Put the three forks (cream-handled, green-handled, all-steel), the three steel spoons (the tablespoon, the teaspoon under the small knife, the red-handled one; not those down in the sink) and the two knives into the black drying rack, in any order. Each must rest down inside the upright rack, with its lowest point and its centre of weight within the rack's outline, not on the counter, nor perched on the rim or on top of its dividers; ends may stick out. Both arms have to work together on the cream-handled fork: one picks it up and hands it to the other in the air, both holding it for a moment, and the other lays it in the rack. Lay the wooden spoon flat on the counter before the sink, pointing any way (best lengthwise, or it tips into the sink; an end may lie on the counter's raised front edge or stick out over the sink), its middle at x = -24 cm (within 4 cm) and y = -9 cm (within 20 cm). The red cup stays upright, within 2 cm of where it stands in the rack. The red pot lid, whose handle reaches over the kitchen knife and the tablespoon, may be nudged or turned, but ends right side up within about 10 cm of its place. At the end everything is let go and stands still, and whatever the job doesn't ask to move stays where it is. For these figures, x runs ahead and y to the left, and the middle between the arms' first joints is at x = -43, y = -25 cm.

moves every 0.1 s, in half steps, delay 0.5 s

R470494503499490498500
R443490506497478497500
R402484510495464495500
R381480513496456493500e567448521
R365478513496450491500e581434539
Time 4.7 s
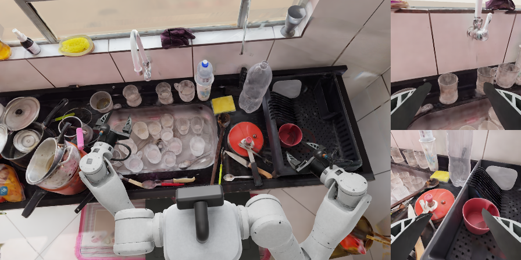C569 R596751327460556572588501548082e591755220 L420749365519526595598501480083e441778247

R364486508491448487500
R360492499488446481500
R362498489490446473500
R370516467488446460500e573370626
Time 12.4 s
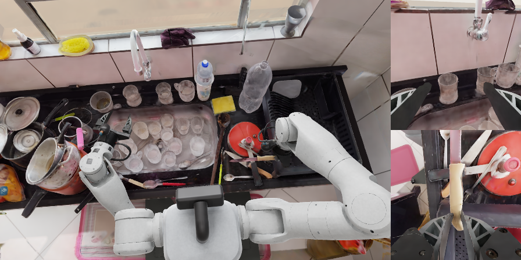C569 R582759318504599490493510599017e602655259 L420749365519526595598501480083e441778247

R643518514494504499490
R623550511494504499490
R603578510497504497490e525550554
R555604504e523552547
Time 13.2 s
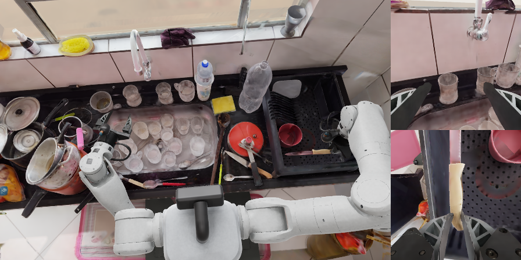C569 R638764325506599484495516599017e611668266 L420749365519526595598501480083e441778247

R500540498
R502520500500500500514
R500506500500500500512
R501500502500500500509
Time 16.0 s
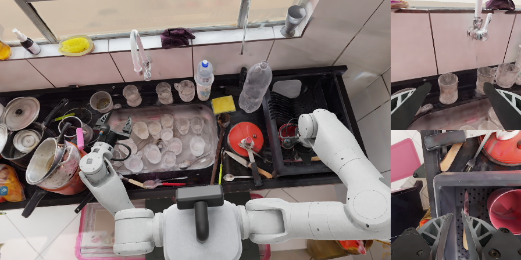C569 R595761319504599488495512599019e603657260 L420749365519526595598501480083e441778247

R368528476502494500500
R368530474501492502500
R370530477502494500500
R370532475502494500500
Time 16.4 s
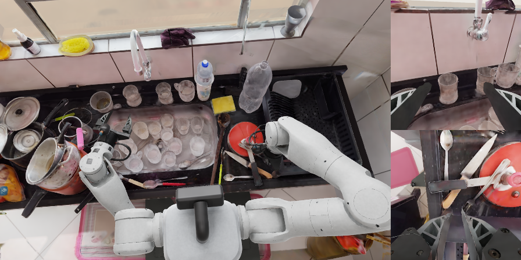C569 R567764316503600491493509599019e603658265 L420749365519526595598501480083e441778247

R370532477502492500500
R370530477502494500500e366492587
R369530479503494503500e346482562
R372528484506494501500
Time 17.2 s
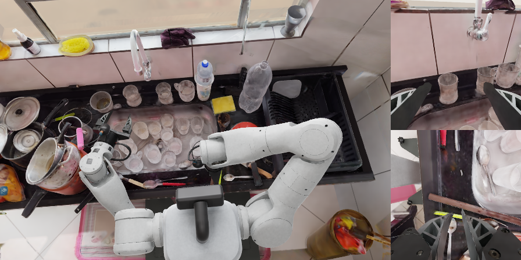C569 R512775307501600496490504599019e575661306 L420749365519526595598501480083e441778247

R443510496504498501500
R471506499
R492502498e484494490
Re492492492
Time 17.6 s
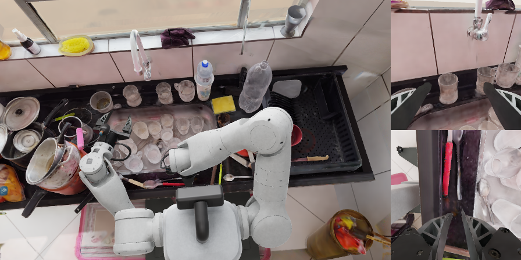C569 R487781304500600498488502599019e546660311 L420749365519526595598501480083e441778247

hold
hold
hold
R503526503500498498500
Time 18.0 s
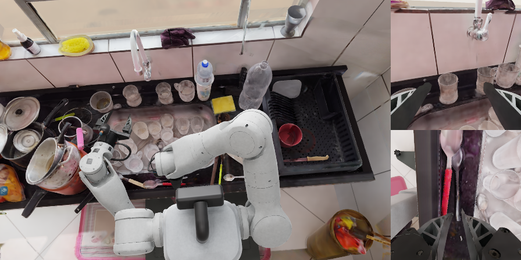C569 R477783303499600500487500599019e534661309 L420749365519526595598501480083e441778247

R501550504500494498500
R501552502
R500544500
R500534500
R500528500
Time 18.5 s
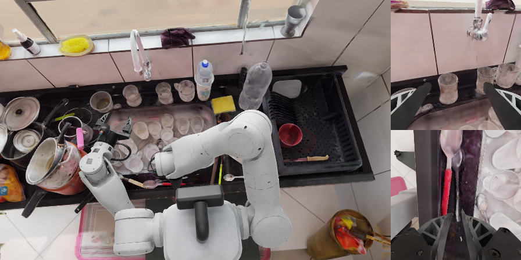C569 R477784303500600500487500599019e533661309 L420749365519526595598501480083e441778247

R500516502
R500506500e506510510
R498502501500500502480e506508508
R496500499500500502480
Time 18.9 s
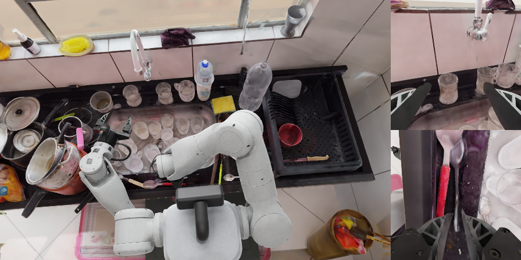C569 R478793303500600500484500599019e529666311 L420749365519526595598501480083e441778247

R498500500500500500492
R500500500500500500492
R498500500500500500492
R500500500
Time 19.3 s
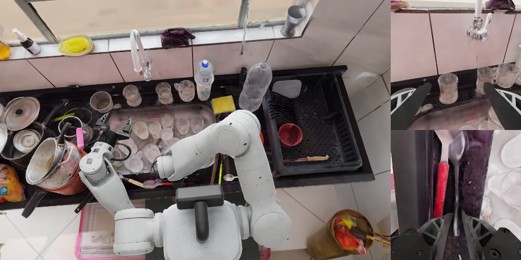C569 R478796304500600500484500599014e528669313 L420749365519526595598501480083e441778247

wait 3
R508496508
R518492517
R524478519
R523468516
R517450515
R512438511
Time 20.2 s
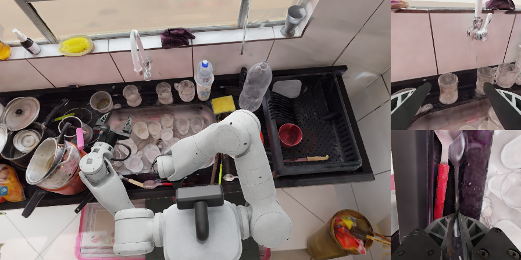C569 R478796304500600500484500599008e529669313 L420749365519526595598501480083e441778247

R506446508
R505460505e512462470
R504480501e500474475
R503494505
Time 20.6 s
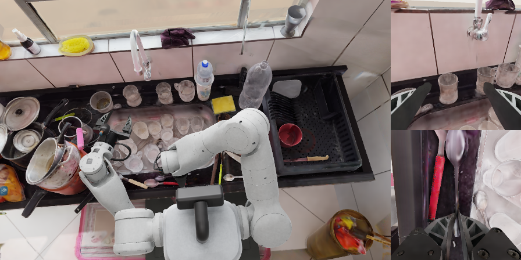C569 R482791307500600500485500599008e534665312 L420749365519526595598501480083e441778247

hold
hold
hold
R531496502
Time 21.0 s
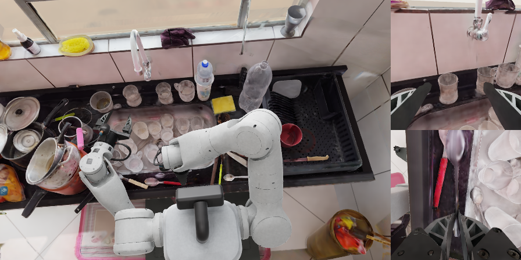C569 R483781309500600500484500599008e539659308 L420749365519526595598501480083e441778247

R557492502
R593486507
R615480509
R629476511e615470455
R633476512e622476443
R636474516
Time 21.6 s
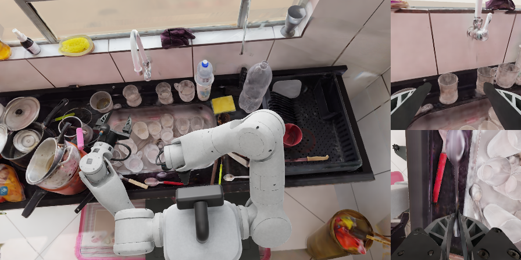C569 R487780309500600500484500599008e543657306 L420749365519526595598501480083e441778247

R634472518
R631470519500506502492
R631470521500506502492e606514399
R632470524e590522397
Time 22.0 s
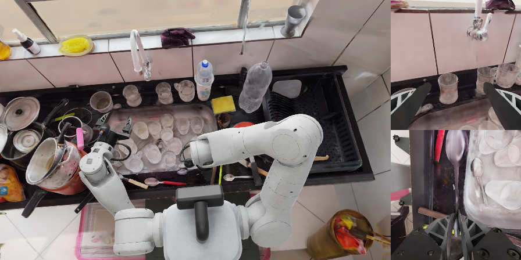C569 R511776312500600500483500599008e563652300 L420749365519526595598501480083e441778247

R628470525501506502492
R631470530502508500492
R633472530502506500492
R635478531502506500492e534524441
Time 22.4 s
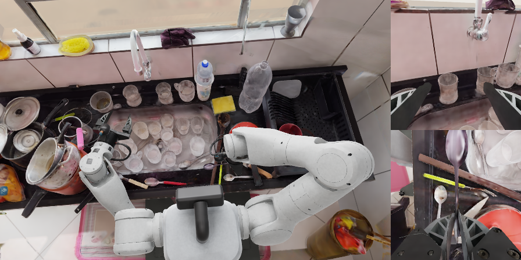C569 R539770316500600500483500599008e586651283 L420749365519526595598501480083e441778247

R635482529502506500492e534530455
R633488528501506502492
R638492527
R640496528
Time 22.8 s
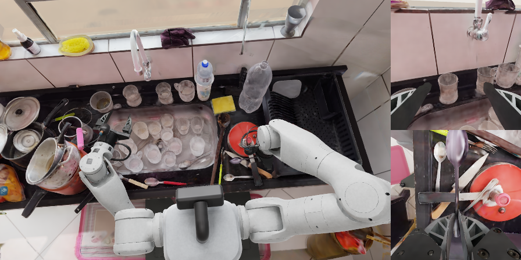C569 R566765320500600499484501599008e599654265 L420749365519526595598501480083e441778247

R640498528
R638510525500506498492e535546515
R636518525500506498492e540556523
R614546523
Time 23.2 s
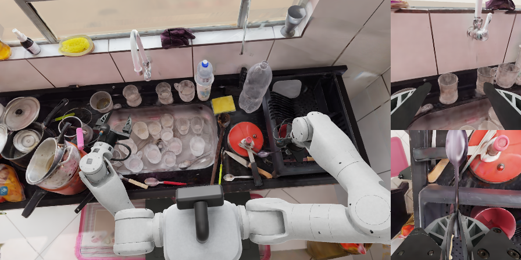C569 R594761326500600500486500599008e604658257 L420749365519526595598501480083e441778247

R596572519
R549596509
R518606503
R500588500
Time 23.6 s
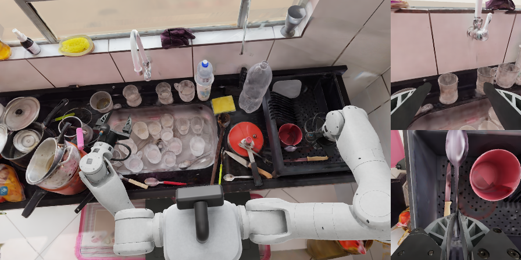C569 R622762331500600500487500599008e610665260 L420749365519526595598501480083e441778247

R498566500
R499544504
R500538500
R501520502500502500514
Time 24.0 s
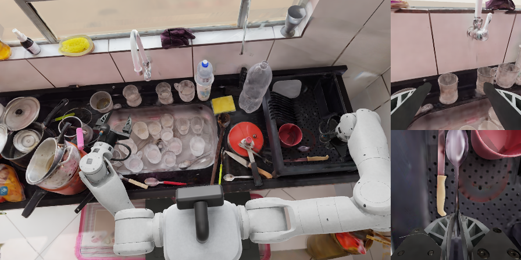C569 R638777334501600500489500599008e616677266 L420749365519526595598501480083e441778247

R500506502500502500512
R500500502502500500509
hold
hold
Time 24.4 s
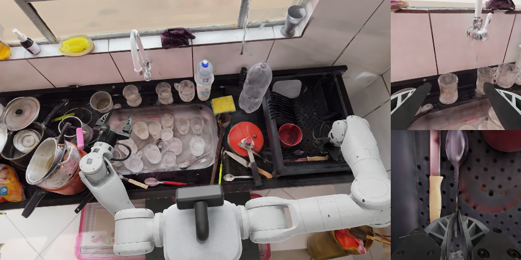C569 R638790334500600500489500599008e619684268 L420749365519526595598501480083e441778247

hold
hold
hold
hold
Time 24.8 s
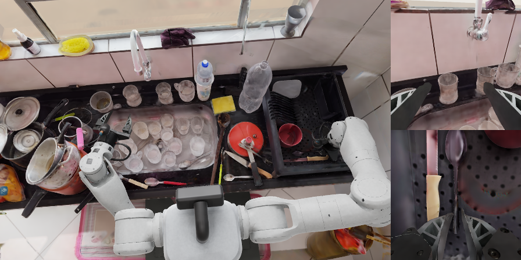C569 R638792334500600500489500599019e619686268 L420749365519526595598501480083e441778247

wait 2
R500472500
R500444500
R494408499
R483388496
R451390491499500498500
R420406483
R389442475496500499500
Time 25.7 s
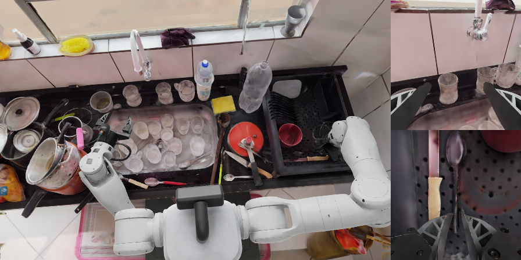C569 R637788334499600501489499599019e618683267 L420749365519526595598501480083e441778247

R375470472
R363490469496500501500e488482474
R365496471e494492484
R360502472498498501500
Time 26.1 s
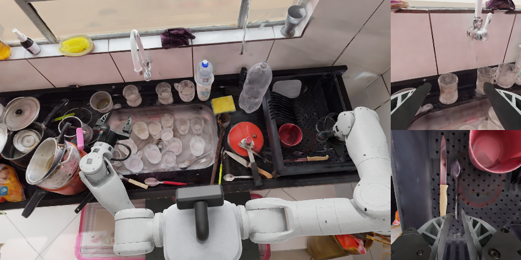C569 R627765332500600500490500600019e612669262 L420749365519526595598501480083e441778247

R365504471496498499500
R365510469496498499500
R365512469496498501500e507514543
R365518469e511522563
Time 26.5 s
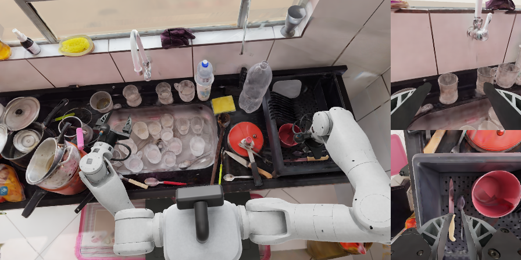C569 R604761327501600498493502600019e608662258 L420749365519526595598501480083e441778247

R365520471498498501500
R365524469496498501500
R368526468
R368526468496498499500
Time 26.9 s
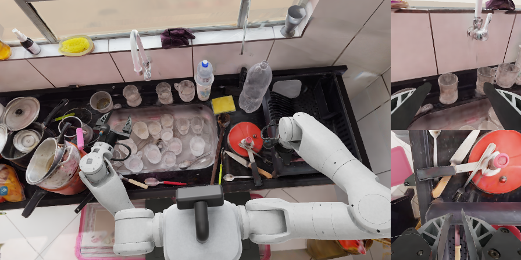C569 R576762322501600496494504600019e607661261 L420749365519526595598501480083e441778247

R368526468494498499500
R370526469494498499500e394496613
R367526472e372488595
R370526475498498500500
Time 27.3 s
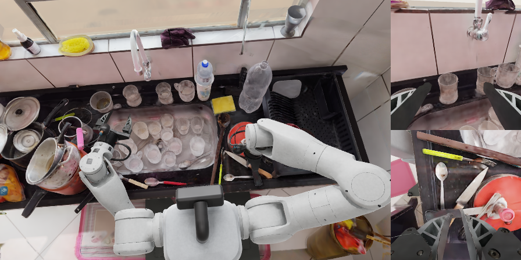C569 R548766316500600494496506600019e604664278 L420749365519526595598501480083e441778247

R368524474
R366524476498500501500e340482527
R366524476e336482505
R370522483500500498500
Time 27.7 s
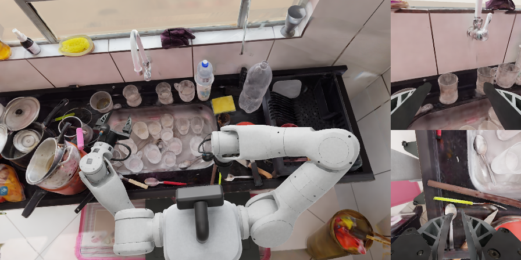C569 R521771310500600491497509600019e586663301 L420749365519526595598501480083e441778247

R367522480498500500500
R375520480e379520481
R387518481498502501500e393520473
R416512489
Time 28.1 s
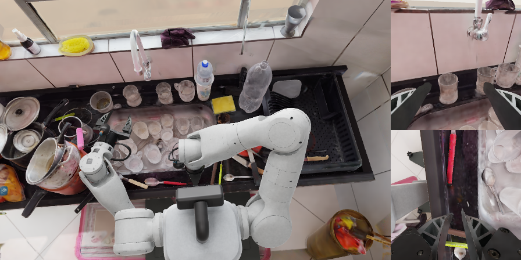C569 R494777303500599488498512599019e556662311 L420749365519526595598501480083e441778247

R438508492
R468504496
R488500499
hold
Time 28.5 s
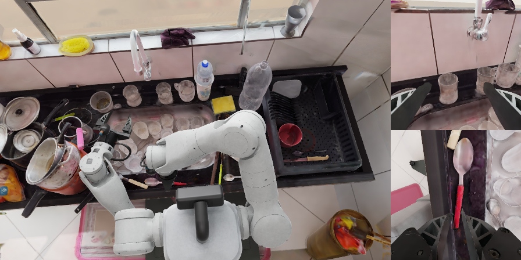C569 R468781298501599487498513599019e530664310 L420749365519526595598501480083e441778247

hold
hold
R503520505510508501500
R505542512521514499500
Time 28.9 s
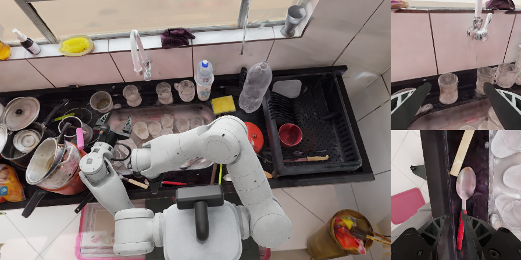C569 R458783297500599487499513599019e519667307 L420749365519526595598501480083e441778247

R514550510519510497500
R510546509515506498500e485528511
R507538506509502498500e500540531
R502532492
R501516496
R500506502e504510509
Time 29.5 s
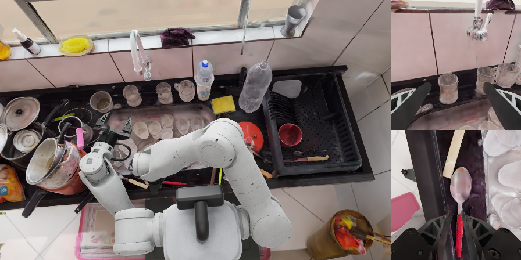C569 R458788298499600495505505600019e516668305 L420749365519526595598501480083e441778247

R499502504500500500480e504506507
R498500501500500502480
R500498502500500500489
R501498502500500500489
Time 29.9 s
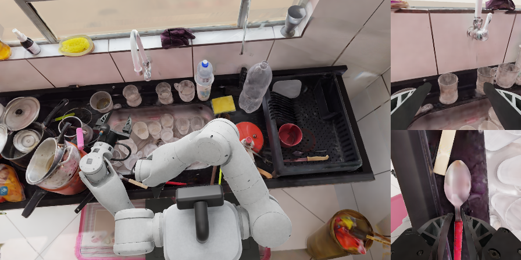C569 R459795299500600500507500600019e514673307 L420749365519526595598501480083e441778247

R500500502500500500489
hold
hold
hold
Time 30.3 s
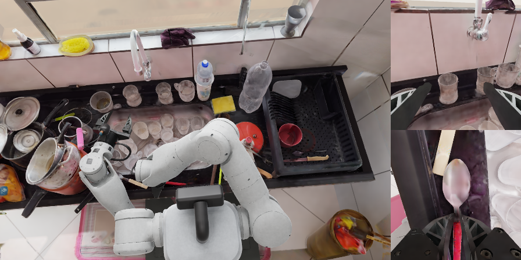C569 R459796299500600500507500600012e515674308 L420749365519526595598501480083e441778247

hold
R500482498
R500464498
R498446500e531478506
R498436500e534476505
R497444497
R498458500
R500478500
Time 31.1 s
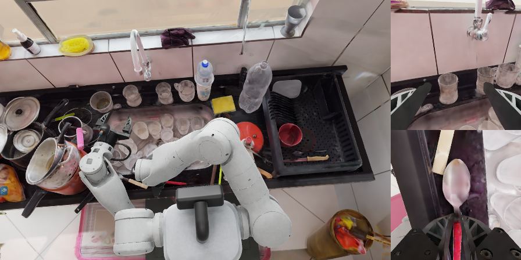C569 R459794299500600500507500600012e516672308 L420749365519526595598501480083e441778247

R500492498
R501498496
hold
hold
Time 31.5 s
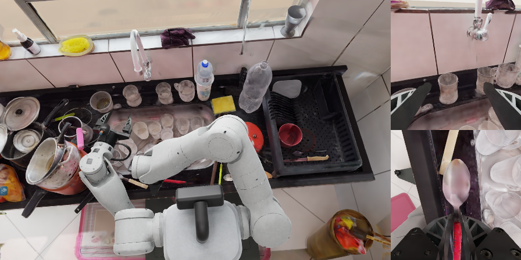C569 R459783299500600500507500600012e521668308 L420749365519526595598501480083e441778247

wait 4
R529498507
R557496513
R593494522
R620492525
R636490527e611458493
R640490526e615460480
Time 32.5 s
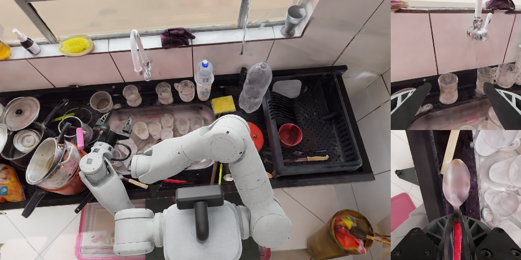C569 R460781299500600500507500600012e523666308 L420749365519526595598501480083e441778247

R643486531
R641482528
R641476524496500499490
R637472523e634490427
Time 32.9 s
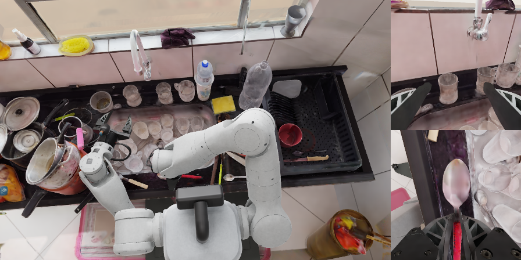C569 R479779304499600500506500600012e541662311 L420749365519526595598501480083e441778247

R633468522494500500490e616486402
R635460529494500499490
R635462529496502501490 L515504491495510505460
R633464528496500501490 L529506485491522510460
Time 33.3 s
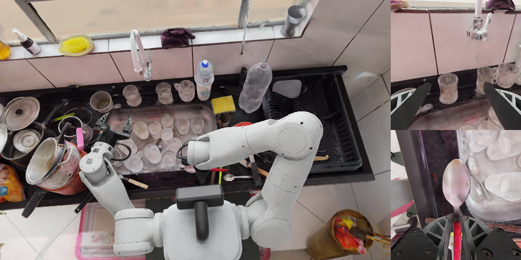C569 R508775311500600500505500600012e568657305 L420749365519526595598501480083e441778247

R635468529496500499490e539496403 L546510475483536516463
R636472533496502499490e527500420 L558516467478544521482
R640480532496502499490 L568518460476554529493e382446501
R642488533496502499490 L577520456471562532500
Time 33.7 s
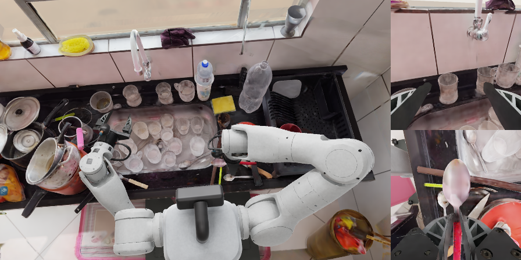C569 R536768315501600496502504600012e593657287 L420749365520526594598501479075e439777247

R643494529494500499490 L574520453471564534500
R643498529494500499490e523524489 L570518452473564534500
R643500529496500499490e523528500 L558522445474562537500e392378542
R641500530496500501490 L546524440476562537500e407368548
